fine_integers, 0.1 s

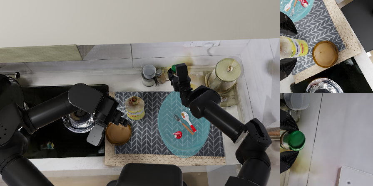R 665 -169 191, 83 7 -55, 15 -98 9, 42. L 370 118 301, 12 -11 -99, 48 88 -4, 51. Camera 52 13 1381, 38 1 -92, -3 -100 -2
66506,-16921,19144,27451,2796,14792,4241,37046,11752,30111,7304,29020,-1189,5097

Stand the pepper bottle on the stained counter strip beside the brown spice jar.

67055,-17213,15773,27459,2646,14727,0,37022,11756,30106,7283,29027,-1167,5228
